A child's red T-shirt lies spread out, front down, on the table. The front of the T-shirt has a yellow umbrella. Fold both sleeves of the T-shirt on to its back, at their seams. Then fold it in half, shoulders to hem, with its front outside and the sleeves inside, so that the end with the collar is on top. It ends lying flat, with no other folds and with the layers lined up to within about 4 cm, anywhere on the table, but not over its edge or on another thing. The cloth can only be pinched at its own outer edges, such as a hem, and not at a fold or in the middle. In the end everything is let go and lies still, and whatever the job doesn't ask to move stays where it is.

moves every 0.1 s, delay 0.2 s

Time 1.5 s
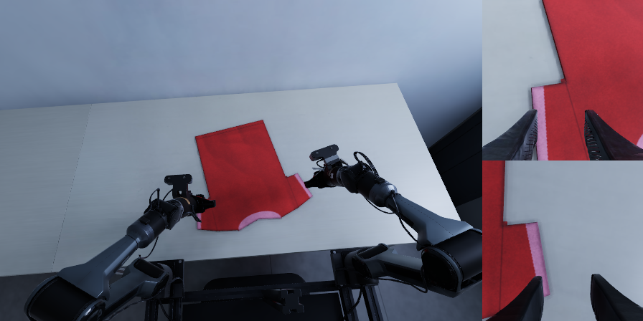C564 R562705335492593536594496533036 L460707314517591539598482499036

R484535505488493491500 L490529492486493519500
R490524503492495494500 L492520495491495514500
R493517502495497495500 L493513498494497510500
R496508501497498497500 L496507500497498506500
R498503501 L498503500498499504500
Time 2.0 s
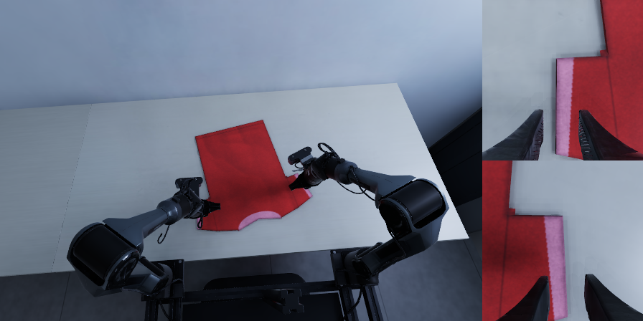C564 R555721337501598517590491544029 L457720311492598516599507509029

hold
hold
hold
hold
hold
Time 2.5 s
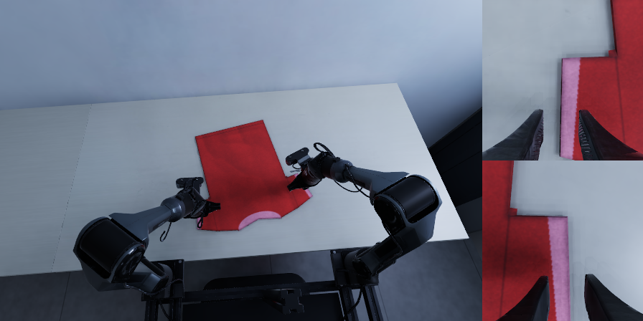C564 R555722337502599516589491544029 L457721311489598515599510510029

hold
hold
hold
hold
R498504505 L501510503
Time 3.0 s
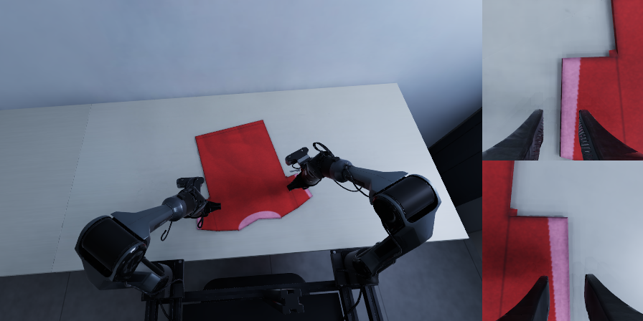C564 R555722337503599516589490545029 L457721311488598514599511509029

R497509509500498500500 L502519506500501500500
R497514508 L502523506
R498516505 L503521506502501498500
R498513504 L502516503
R499510503 L500513500
R500507501501500501471 L500509498500500498471
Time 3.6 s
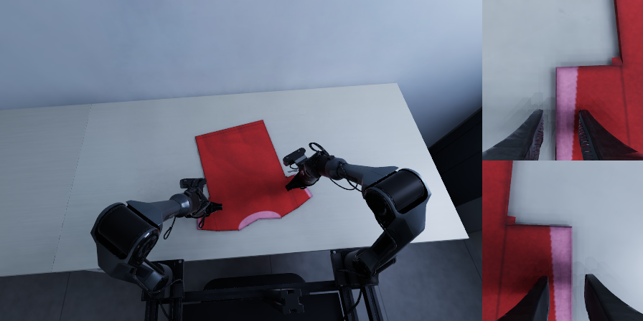C564 R554726339503599515588490546029 L457727312487598514599512508029

R500505500501501501471 L500509498500500498471
R501505499501501501485 L499509497499500499483
R500504498500501501488 L500508497499500498487
R501505496500501500488 L500508497499500498487
R501505496499501500488 L501508497499500498487
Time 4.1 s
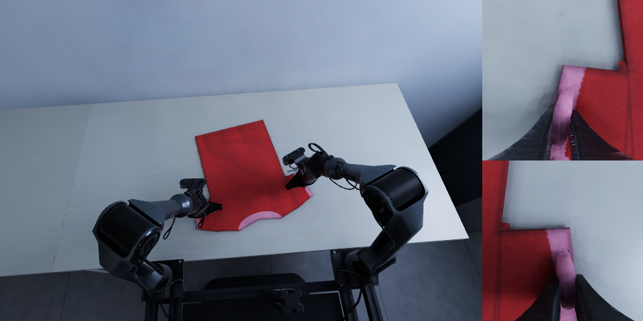C564 R553727340502598517588490547012 L457728313487598515599512508014

R501505496 L501508497
R502504495 L501508497
R502504495 L501508497
R502504495 L501508497
R502504495 L500508497
R502504495 L500508497
R502504495 L500508497
R502504495 L500508497
R500491498496501498490 L501493499496500499490
R498479500494501497490 L502478501493499500490
R493466500491503496490 L507465503490496499490
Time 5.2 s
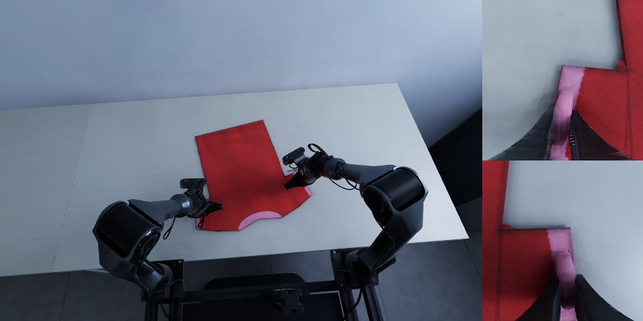C564 R553727340502598518588490546012 L457728313487598515599512508013

R488455500491505496490 L511456503490494498489
R480454498492507497490 L517458503491492498489
R475456496494508498490 L522462503492492498489
R470464494496510499490 L527471505494491499490
R466471492497511499490 L531478505495490499490
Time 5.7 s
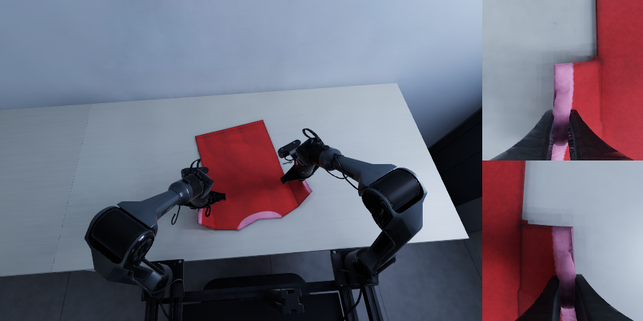C564 R548715339510599505590489542012 L462714316487599502598513514012

R466485492498511499490 L532493504496489500490
R467497492499511500490 L531503503497490500490
R473507493500510501490 L526513502499491499490
R478512495501509503490 L521518502501491498490
R480513498502509505514 L519519503503492496514
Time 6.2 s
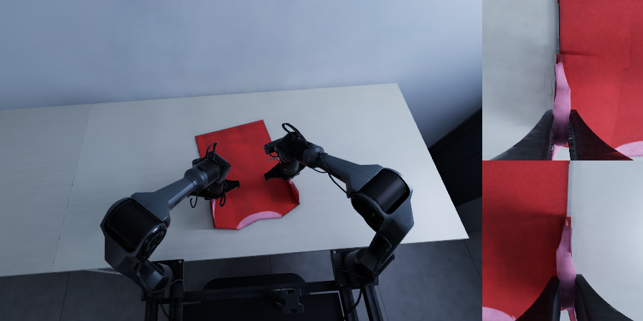C564 R536711335514599501594487531012 L474710319486599496596514525012

R480513499503508507506 L520518505505492494507
R482509498503507508512 L519513505505493492513
R484505497502506508505 L517509504505494492506
R487496498501504507500 L512502501503496494505
R490489499501503506500 L508496500502498495500
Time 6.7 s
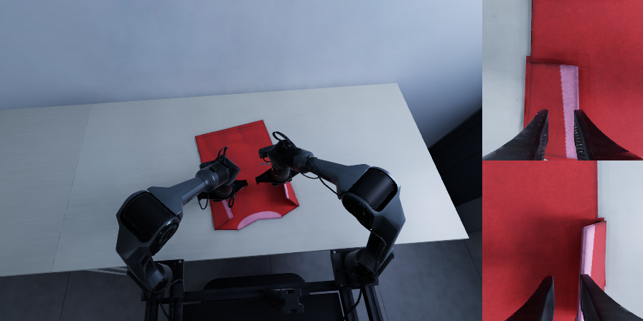C564 R530717334508600502597492521025 L480716321491600500594508534025

R495488495499505504500 L504495494500495495500
R499487492498508504500 L503494490499492495500
R505487486494520504500 L501493482496480492500
R510487480490531504500 L500493475493471489500
R515490474487539502500 L500495469491463487500
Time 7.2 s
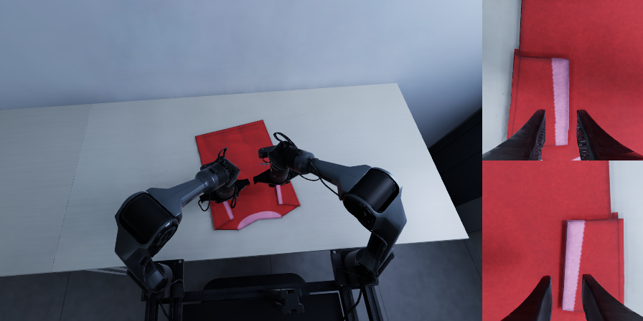C564 R528716332504600500599496515025 L482716320495600500591505540026

R517492472485542501500 L499497468490459487500
R516496469485543500500 L502501468490458488500
R513498468484543500500 L505503469490457490500
R509501467484543499500 L508506471490457491500
R506503468484542499500 L510508473490456492500
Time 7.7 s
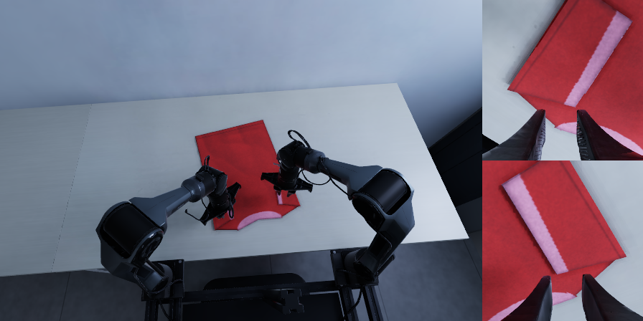C564 R534716322500598482593494465025 L482715306511599488562503578026

R502504474485539498500 L511509480490459493500
R499504480486537498500 L511508486491461494500
R496502489490528498500 L509506492494471495500
R496503493492520499500 L506505496496479497500
R497501498496511500500 L503503498499488498500
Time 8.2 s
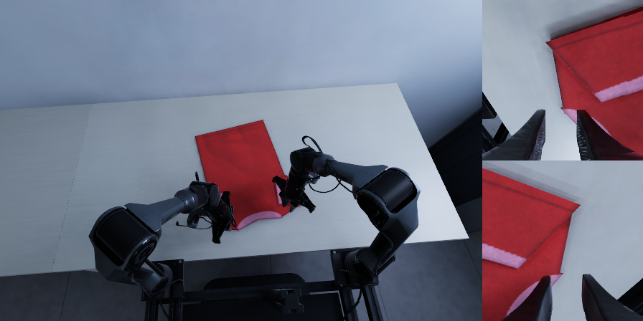C564 R536718311490593465562478425025 L486719297526595485513512598026

R498499499498506500500 L501502499500494499500
R499498500499503501500 L500501499500497499500
R499498500
R499498500
R499497501
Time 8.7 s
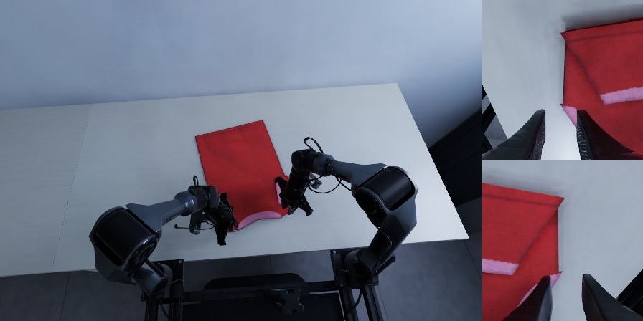C564 R535720309488592462552474419025 L488720297530595486500514599026

R499498500
R500498500
hold
hold
hold
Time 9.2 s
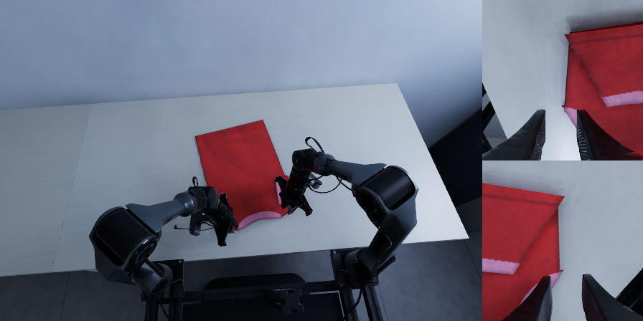C564 R535719310486591462551474418025 L488720296530594486499515599026

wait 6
R500507502 L498508502
R501514504500501500500 L497516503500502500500
R501520504 L497520503
R501523503 L497522502
R501520502 L498518501
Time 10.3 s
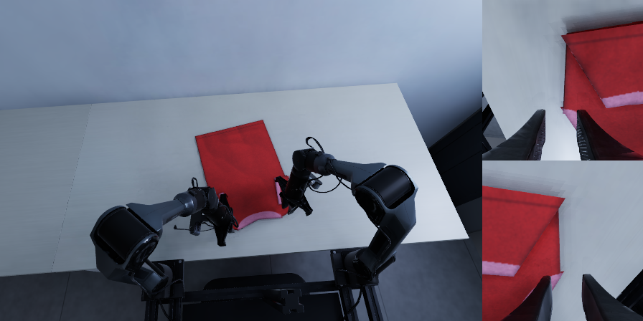C564 R535721310486591462551473418025 L488722297531594487501513599026

R500516501 L498515500
R500511501501500500475 L498510500499499501474
R500508501501500499475 L498507499499499501474
R501507500500500499489 L498505499499499501487
R501506500500500499489 L498505499498499502490
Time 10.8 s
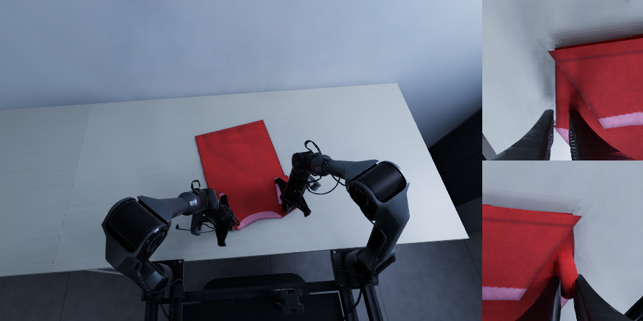C564 R535725311485591462551474418012 L487727297531594488501513599013

R501506500500500499489 L498505499498500502490
R501506500 L498505499498500501490
R501505500 L499503499
R501505500 L499503499
R501504500 L499502499
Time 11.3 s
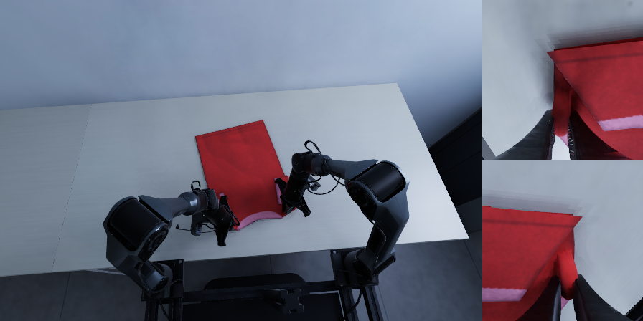C564 R535726310485591462550474418012 L487727297531594487501513599011

R501504500 L499502499
R500504500 L499502500
R501504500 L499502500
R501504500 L499502499
R501504499 L499502499
R501504499 L499502499
R500495502499500502490 L499494502500500498490
R499486505499500504490 L499485505501500495490
R496469514499503510490 L498468513502497490490
R494452521499506515490 L498451519503494485490
R489438530503511517490 L498441526504490484490
R486433534506514517490 L498437532505487486490
R484433538510516513490 L498436538505484490490
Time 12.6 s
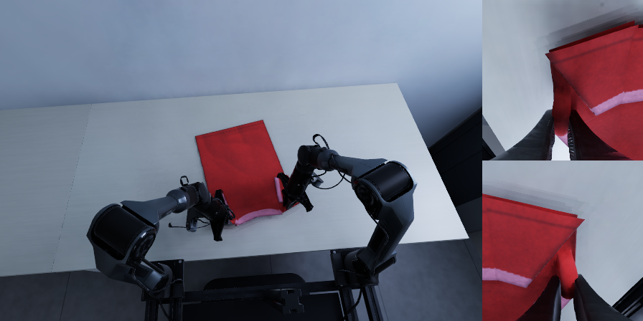C564 R535718314475589461548476416012 L485719302540591491497512599011

R484435540512518510490 L496437540505482494490
R484435544516515506490 L494438544504486500490
R484435547519512504490 L492439547503491503490
R484436551520508503490 L489440551504495504490
R485439553521505502490 L487445553504497505490
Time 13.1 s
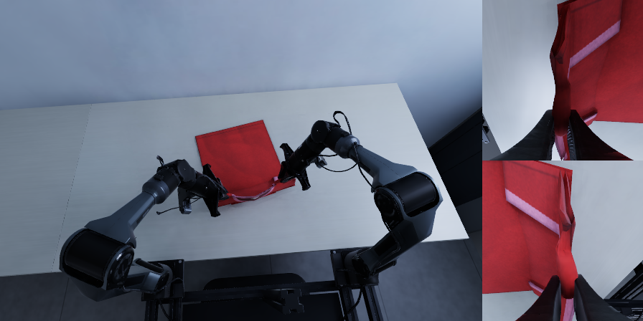C564 R528696331456588482531496405011 L484695319548587506477506597011

R484446557520503503490 L484454557505498504490
R484454560518503503490 L483460561507498504490
R484477564513502503490 L481481564507498503490
R484495567510502502490 L481499566505498502490
R486518560504501501490 L483522559501499501490
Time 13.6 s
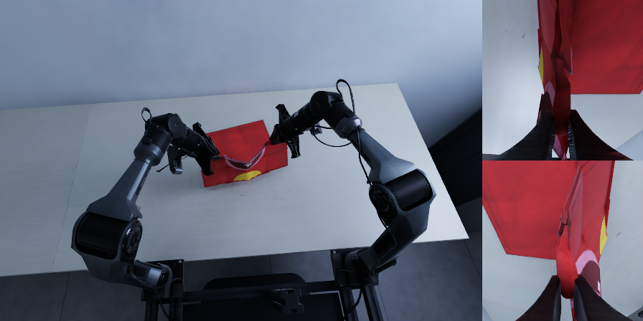C564 R520677356451587510523523406011 L478677344543589516472497596011

R489532553 L486535552497501500490
R493536544499500500490 L489538542496502498490
R494533538499500501490 L491536537497502496490
R495524538501500505490 L490528535499501493490
R495516539502501508490 L489521537501500491490
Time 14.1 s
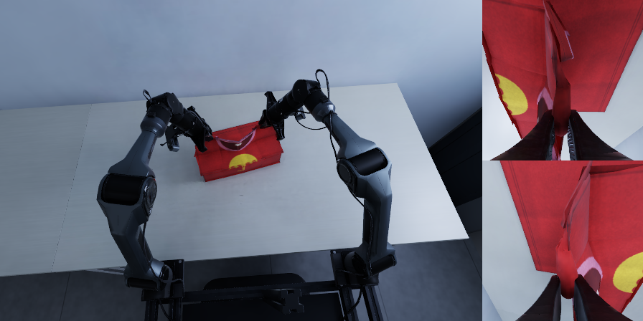C564 R514691378451586512521525405011 L470690366542590514470499595011

R496514539503503510490 L489518537502498489490
R496515537502504510490 L489519535502497489490
R494517534503504507490 L492520532501497493490
R493517532504503504490 L494521531501498496490
R494510523504503502490 L497514525502498498490
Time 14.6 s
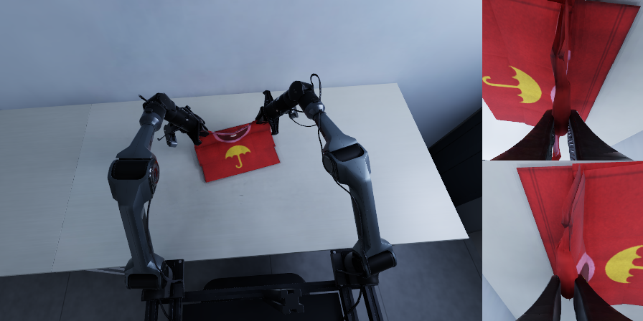C564 R512706393444582513515525404011 L464704380551585514467505594011

R496503516504502501490 L499507517
R499502507 L501498510
R501502502 L501493507
R502501498 L501492503
R502502497 L501492502
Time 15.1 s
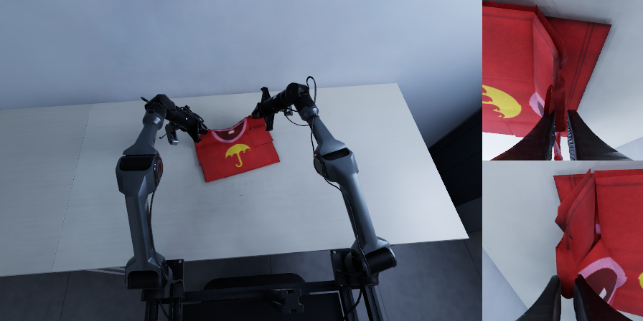C564 R508710403441578521509532406011 L462712388552584515465505594011

R502501497 L501492502
R502502497 L501492501
R502502498 L502493501
R501501498 L501494501
R501501498 L501495501
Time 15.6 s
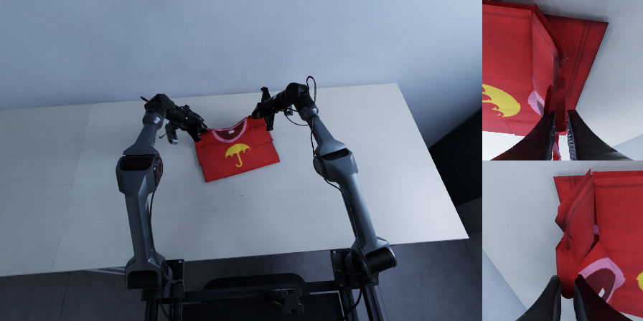C564 R509710402442579520510532406011 L462712388552584516465505594011

L501496501
L500497500
L500497500
L500498500
L500498500
L500498500
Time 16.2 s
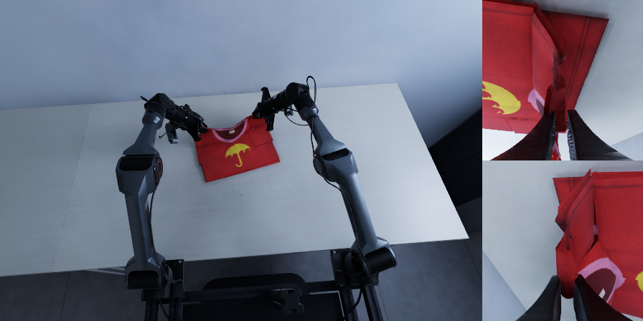C564 R509710402442579520510531405011 L462711388553584516465505593011

hold
hold
hold
hold
hold
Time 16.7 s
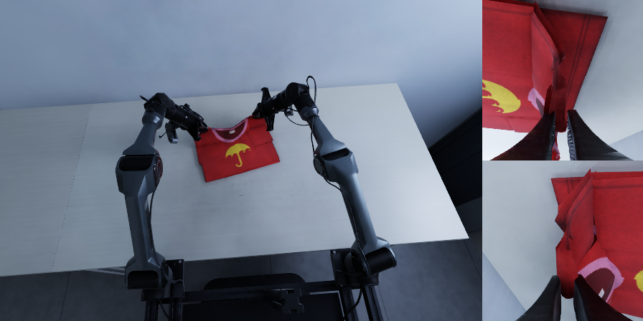C564 R509710402442579520510531405011 L462711388553583516465504594011

R498505505500503501514 L499505505499497501514
R497511510500507501507 L498510510498495501508
R496513518503510500513 L496514517498492502514
R494507525507512500506 L494520520498492505507
R490491529513511501512 L493520518498492506512
R489481529515509502508 L494516516499494506508
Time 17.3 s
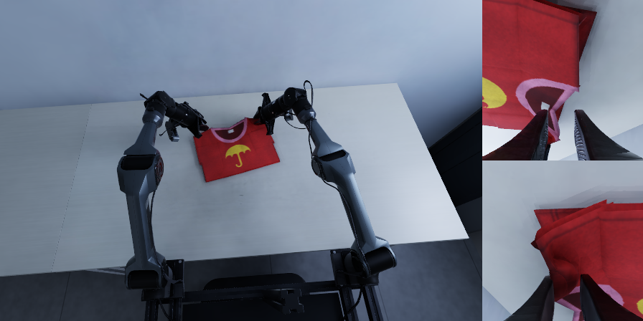C564 R511721403448583520506527404025 L461711393551584520458504591026

R491468526515507503500 L493502513501496505500
R495459524515505504500 L494491510504497505500
R505448523514505505500 L487480504504498504500
R513439522513504505500 L481472500505499504500
R518435519512503505500 L477469495505499504500
